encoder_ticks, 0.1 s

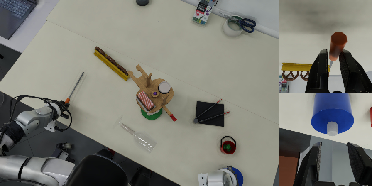R joints -83 -110 99 -31 -31 14 61, 224 -357 110, 29 -50 -82, 87 49 0, 35. L joints 45 84 24 -19 90 -27 -9, 201 330 41, 57 6 -82, -8 100 2, 13. Camera 106 -58 940, 29 14 -95, 45 -89 0
1105,791,3178,1698,1695,2211,2744,35,2560,3002,2316,1827,3070,1745,1946,13

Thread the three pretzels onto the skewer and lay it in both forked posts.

1105,791,3178,1698,1695,2211,2744,36,2590,3000,2378,1815,3057,1718,1952,0
